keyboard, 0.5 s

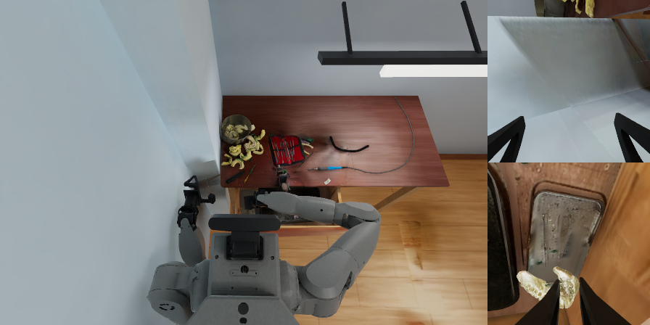R 9 1340 399, -26 95 16, -95 -23 -20, 19. L -251 1152 442, 3 39 92, -2 92 -39, 89. Camera 1278, -2 90 43, 100 2 0

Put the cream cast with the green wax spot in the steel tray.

R> a9 f33 w6 x19 L> x1
